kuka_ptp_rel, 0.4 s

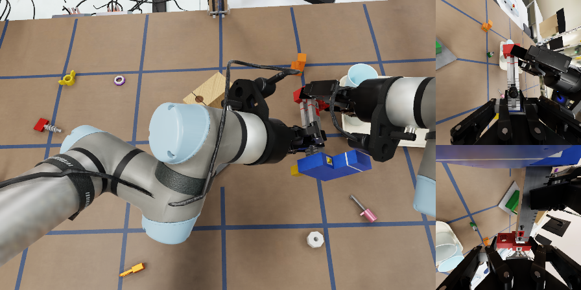R joints 74 -96 131 -151 -49 185, 523 -201 239, 48 55 -69, 2 78 63, 75. L joints -119 -104 -114 -12 58 -45, 419 -178 252, 23 -73 -65, -3 -67 74, 27. Camera 170 -22 809, 41 3 -91, -2 -100 -4

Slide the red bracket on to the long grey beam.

R: PTP_REL {A1 -0.16, A2 -0.37, A3 0.42, A4 0.09, A5 0.06, A6 -0.20}
R: GRIP(35.2)
L: GRIP(0.1)
